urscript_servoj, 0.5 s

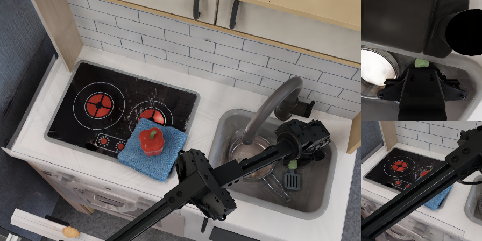R joints -40 62 -38 1 67 -55, 364 -298 19, -1 1 -100, 26 -97 -2, 22. Camera 19 -171 919, 36 13 -92, 34 -94 0
servoj([-0.6917, 1.0849, -0.6710, 0.0251, 1.1758, -0.9636])
rq_move(146)

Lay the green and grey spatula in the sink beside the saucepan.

servoj([-0.6875, 1.0870, -0.6711, 0.0250, 1.1622, -0.9704])
rq_move(205)
